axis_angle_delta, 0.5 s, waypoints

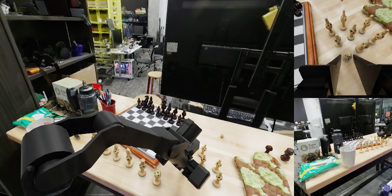R 398 -240 50, 49 -29 -82, -51 -86 0, 31. Camera 13 -218 524, 82 31 -48, 38 -93 4

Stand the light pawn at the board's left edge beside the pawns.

position: -2.8 1.6 11.5; rotation: -0.73 -0.67 -0.08 0.4; gripper: 7.3
